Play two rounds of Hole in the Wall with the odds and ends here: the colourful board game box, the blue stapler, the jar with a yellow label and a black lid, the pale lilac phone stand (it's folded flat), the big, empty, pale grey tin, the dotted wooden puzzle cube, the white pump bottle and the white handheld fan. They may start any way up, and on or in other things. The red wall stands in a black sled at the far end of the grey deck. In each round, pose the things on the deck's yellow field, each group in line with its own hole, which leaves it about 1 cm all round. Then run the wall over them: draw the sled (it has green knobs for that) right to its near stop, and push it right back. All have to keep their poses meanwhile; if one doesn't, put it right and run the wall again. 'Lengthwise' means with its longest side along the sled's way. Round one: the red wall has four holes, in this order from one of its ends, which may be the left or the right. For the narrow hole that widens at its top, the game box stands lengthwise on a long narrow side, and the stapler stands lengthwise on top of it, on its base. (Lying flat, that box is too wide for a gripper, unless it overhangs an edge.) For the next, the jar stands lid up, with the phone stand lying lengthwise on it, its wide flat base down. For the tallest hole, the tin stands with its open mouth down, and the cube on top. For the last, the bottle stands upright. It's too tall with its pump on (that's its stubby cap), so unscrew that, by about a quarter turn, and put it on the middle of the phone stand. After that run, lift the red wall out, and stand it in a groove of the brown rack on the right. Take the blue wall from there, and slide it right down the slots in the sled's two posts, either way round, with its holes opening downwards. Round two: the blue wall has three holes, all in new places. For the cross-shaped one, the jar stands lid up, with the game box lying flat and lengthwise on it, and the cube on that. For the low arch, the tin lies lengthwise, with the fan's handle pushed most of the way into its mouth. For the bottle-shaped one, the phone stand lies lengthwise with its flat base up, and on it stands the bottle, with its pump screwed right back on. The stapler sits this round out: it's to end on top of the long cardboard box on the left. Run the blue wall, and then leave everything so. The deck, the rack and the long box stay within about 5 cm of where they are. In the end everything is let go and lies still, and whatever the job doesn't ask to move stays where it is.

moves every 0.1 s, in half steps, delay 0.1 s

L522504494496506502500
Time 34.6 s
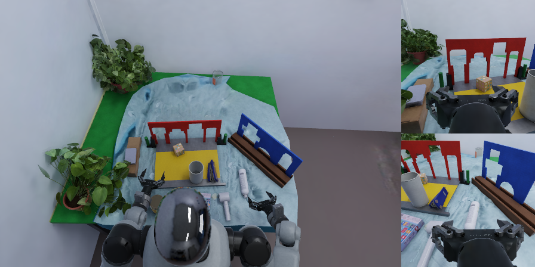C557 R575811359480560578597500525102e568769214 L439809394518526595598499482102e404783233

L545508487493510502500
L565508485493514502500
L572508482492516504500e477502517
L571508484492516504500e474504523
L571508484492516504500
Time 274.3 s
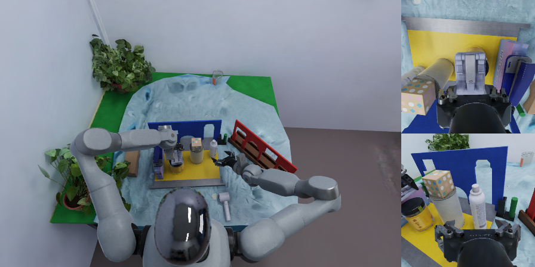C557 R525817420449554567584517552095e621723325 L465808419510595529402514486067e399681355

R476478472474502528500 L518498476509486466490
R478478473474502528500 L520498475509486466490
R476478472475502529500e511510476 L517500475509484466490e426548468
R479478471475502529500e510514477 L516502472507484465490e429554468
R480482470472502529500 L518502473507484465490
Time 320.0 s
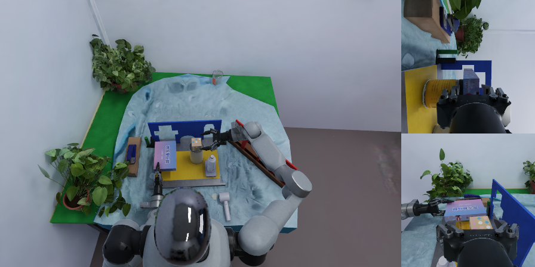C557 R499788423410543503504501600091e603749341 L440813403493497600498400497054e406793248

R525516520501492493500
R519512518501494496500
R515510514501496496500
R513508510501496496500
R508506509
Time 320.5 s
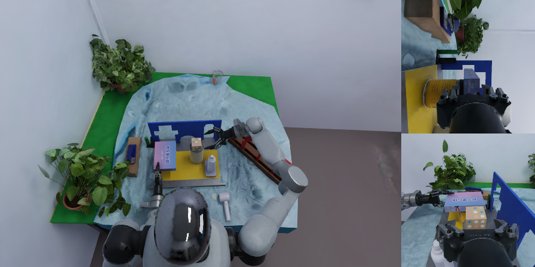C557 R505792427412548498498501600091e599747345 L440813403493497600498400497054e406793248

R507504508502496497500
R506506505
R505504506500496497500
R506506505e495480514
R502502504e498480509
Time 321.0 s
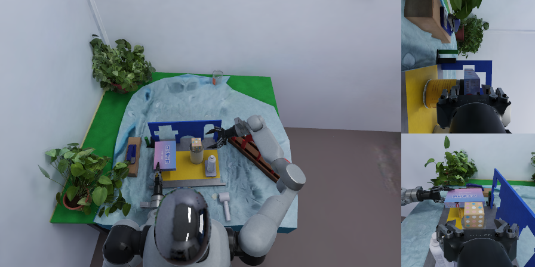C557 R507793428413550496496501600091e597746347 L440814403493497600498400497054e406793248

R502502504
hold
hold
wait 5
L501500488
L501500476
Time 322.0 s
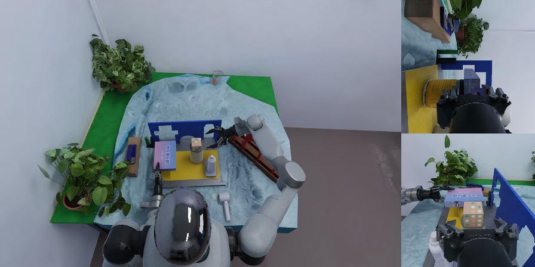C557 R508793428414550496495501600091e597744348 L440814403493497600498400497054e406793248

L504500450
L505500431
L505502451
R498496499501500488500e508470503 L503500467
R494492498502500478500e509454507 L500496467
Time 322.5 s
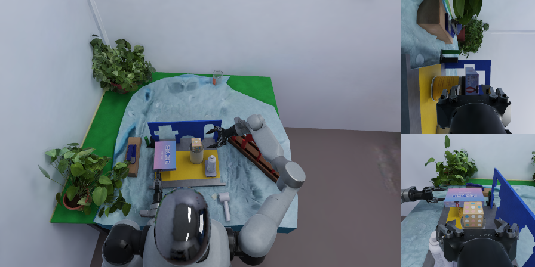C557 R507794429414551496496501600091e597742348 L441814393493497600498400497054e406788240

R491482495503500470500 L500500474
R489482494503500464500 L500500490
R473500492502500474500 L500496500
R456520494504498485500
R451550488501498493500
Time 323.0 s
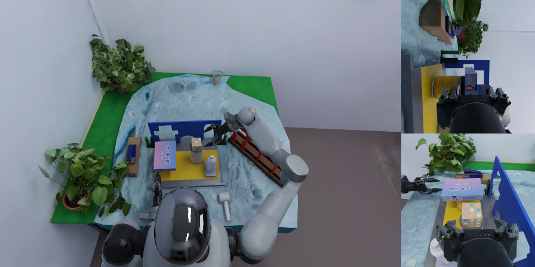C557 R503792429428570498497499600091e597733351 L441814389493497600498400497054e405786237

R447552490
R466540491
R475528493
R480526500
R484520498498500499460
